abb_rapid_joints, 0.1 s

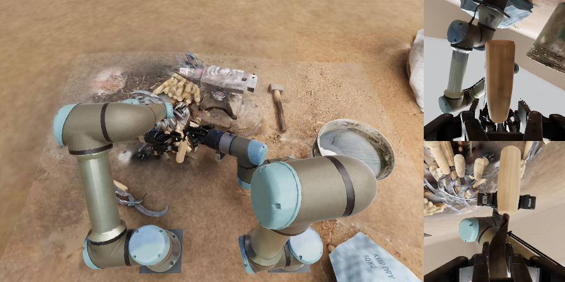R joints 98 -81 142 -216 -43 -2, 409 142 461, 50 82 -29, -78 57 27, 25. L joints 93 -47 93 -16 -146 -175, 387 180 386, -43 -86 28, 78 -51 -35, 58. Camera -87 48 1197, 52 0 -86, -1 -100 0
T_ROB_R: MoveAbsJ [97.9,-80.9,142.3,-216.3,-42.8,-2.2], vmax, fine, tool0;
T_ROB_R: g_MoveTo 25.2;
T_ROB_L: MoveAbsJ [92.7,-46.5,92.9,-15.9,-146.2,-174.6], vmax, fine, tool0;
T_ROB_L: g_MoveTo 58.1;

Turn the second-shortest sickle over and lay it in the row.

T_ROB_R: MoveAbsJ [96.3,-87.7,142.5,-209.0,-41.3,-3.3], vmax, fine, tool0;
T_ROB_R: g_MoveTo 0.0;
T_ROB_L: MoveAbsJ [96.0,-46.7,87.3,-12.4,-143.3,-177.3], vmax, fine, tool0;
T_ROB_L: g_MoveTo 57.7;
